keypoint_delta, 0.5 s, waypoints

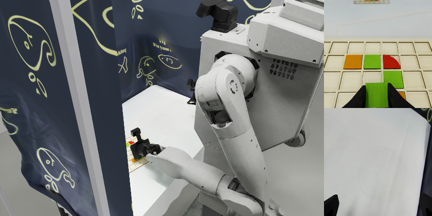R 166 815 1311, -61 64 46, 25 -40 88, 89. L -144 918 994, -54 47 70, 79 -2 62, 24. Camera 949, 0 56 83, 100 0 0

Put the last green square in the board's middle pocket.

R500500500500500500500500500 L499510494497500496504500502
